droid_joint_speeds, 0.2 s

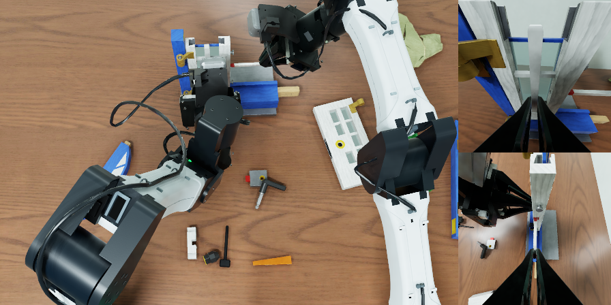R joints 14 150 156 -88 -40 -77, 477 -30 166, -4 65 -76, 100 5 -1, 4. L joints -33 110 49 40 -34 -13, 459 73 136, 95 6 -30, 6 -100 0, 8. Camera 34 36 901, 34 0 -94, 0 -100 0

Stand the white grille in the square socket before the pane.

[0.01, 0.03, 0.06, -0.02, 0.00, 0.02, 1.00, 0.00, 0.00, 0.00, 0.00, 0.00, 0.00, 1.00]
